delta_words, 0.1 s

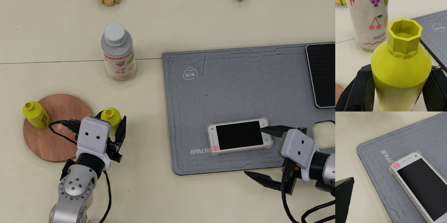R 165 858 209, -83 45 33, 37 0 93, 82. L -103 866 277, 30 35 89, 95 0 -31, 36. Camera 962, 0 95 32, 100 0 0

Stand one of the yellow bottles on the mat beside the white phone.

R right 0 L right 72 down 3 near 4 cw 13 close 36
